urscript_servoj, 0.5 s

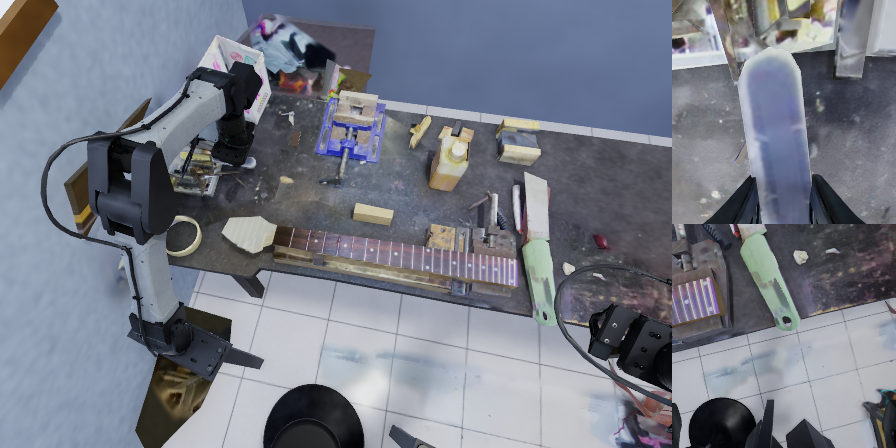R joints -13 77 98 -83 -6 -12, 276 -359 307, 49 -2 -87, 1 -100 2, 98. L joints 7 120 101 -69 -10 -95, 405 388 77, 1 18 -98, 98 20 4, 26. Camera 60 -26 804, 36 17 -92, 42 -91 0
servoj([-0.2289, 1.3364, 1.7152, -1.4456, -0.0963, -0.2171]) # right
rq_move(0) # right
servoj([0.1181, 2.1026, 1.7620, -1.2027, -0.1814, -1.6586]) # left
rq_move(187) # left

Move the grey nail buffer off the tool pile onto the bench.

servoj([0.0180, 2.0755, 1.5915, -1.0664, -0.1876, -1.8318]) # left
rq_move(217) # left
